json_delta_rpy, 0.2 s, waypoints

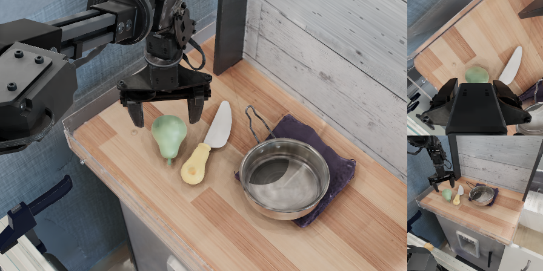R 268 154 61, -3 -1 -100, 83 -56 -2, 51. Camera 38 -185 609, 36 43 -83, 76 -64 0

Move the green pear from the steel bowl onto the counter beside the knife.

{"arm": {"position": {"x": 0.3, "y": 0.1, "z": -1.3}, "rotation": {"roll": 0.3, "pitch": 0.7, "yaw": -0.5}, "grip": 1.00}}
